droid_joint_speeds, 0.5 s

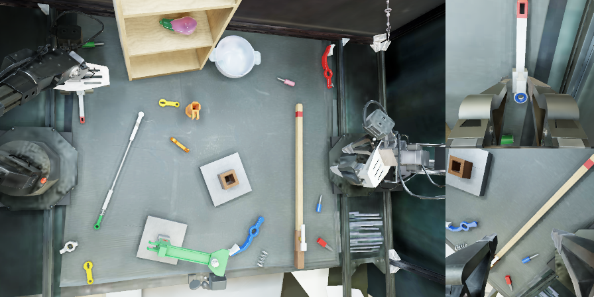R joints -6 -48 42 0 72 46, 13 -269 218, 5 39 -92, 64 -72 -27, 62. L joints 59 -7 52 8 43 -43, 205 363 21, 7 6 -100, -10 99 5, 18. Camera -4 200 850, 6 -26 -96, -1 -97 26

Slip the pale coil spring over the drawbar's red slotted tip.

[0.34, 0.49, -0.27, 0.00, -0.05, -0.47, 0.35, 0.00, -0.16, -0.08, -0.03, 0.25, 0.04, 0.91]
